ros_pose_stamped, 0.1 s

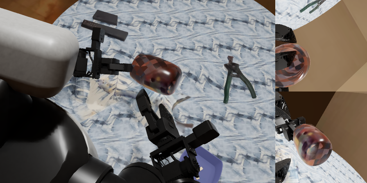R 340 -120 250, 76 61 -22, 20 -55 -81, 92. L 449 -65 206, 27 -95 15, -56 -3 83, 19. Camera -34 -266 967, 44 23 -87, 45 -89 0
right_pose: {position: {x: 0.3401, y: -0.1199, z: 0.2498}, orientation: {x: -0.774, y: 0.118, z: -0.421, w: 0.459}}
right_gripper: {position: 0.0924}
left_pose: {position: {x: 0.4489, y: -0.0653, z: 0.2056}, orientation: {x: 0.643, y: -0.097, z: 0.315, w: 0.691}}
left_gripper: {position: 0.0191}

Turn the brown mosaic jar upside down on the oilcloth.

right_pose: {position: {x: 0.3447, y: -0.1019, z: 0.2500}, orientation: {x: -0.767, y: 0.130, z: -0.411, w: 0.476}}
left_pose: {position: {x: 0.4514, y: -0.0584, z: 0.2140}, orientation: {x: 0.599, y: -0.040, z: 0.355, w: 0.716}}
left_gripper: {position: 0.0000}
